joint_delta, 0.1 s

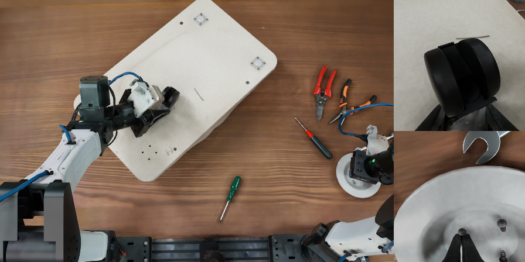R joints -40 98 46 -42 -6 -27, 187 -392 18, 1 12 -99, -26 -96 -12, 2. L joints -3 91 43 -3 48 43, 347 114 131, 41 -75 -52, -88 -47 -1, 33. Camera 33 26 909, 30 0 -95, -2 -100 -1

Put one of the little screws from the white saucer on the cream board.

R500500500500500500498 L507375414533492466495
